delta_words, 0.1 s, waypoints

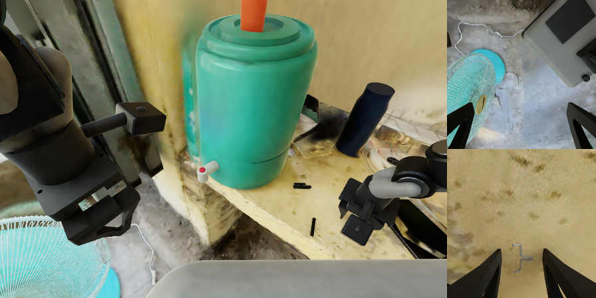R 304 488 252, 0 100 0, -76 0 64, 39. L -156 251 153, 1 100 8, 72 5 -69, 89. Base. Camera 500, 0 71 71, 100 0 0

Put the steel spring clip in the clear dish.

R right 0 close 39 L away 1 tipaway 0 B500500500
